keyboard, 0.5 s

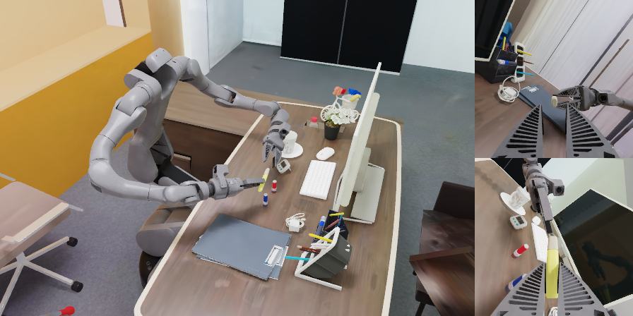R 97 1087 1407, 84 23 49, 47 -76 -45, 22. L 144 1064 1522, -21 12 -97, -81 -57 11, 42. Camera 1240, 0 56 83, 100 0 0

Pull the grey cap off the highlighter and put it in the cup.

R> x22 L> a6 f3 s17 x1
